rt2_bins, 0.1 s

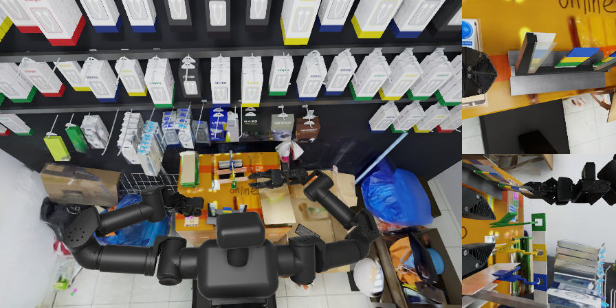R 393 -81 145, 0 97 -26, 100 0 0, 32. L 249 179 64, -3 -41 -91, -99 13 -3, 0. Camera -81 25 1275, 48 -1 -88, -1 -100 0

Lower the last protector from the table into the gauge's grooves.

0 128 128 128 128 128 128 180 127 127 124 131 128 128 255
